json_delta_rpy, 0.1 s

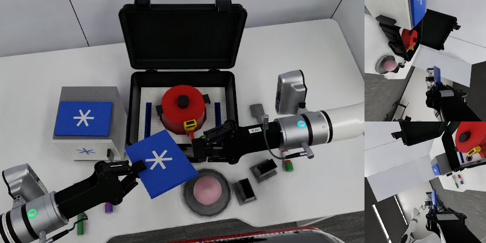R 293 -27 304, -5 100 -8, -37 -9 -92, 21. L 266 81 305, 37 -93 -6, 38 9 92, 8. Camera 107 26 827, 42 -5 -91, -11 -99 0

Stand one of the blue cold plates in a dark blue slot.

{"right": {"position": {"x": -0.8, "y": 7.5, "z": -0.5}, "rotation": {"roll": 0.4, "pitch": 0.4, "yaw": 0.4}, "grip": 0.36}, "left": {"grip": 0.00}}
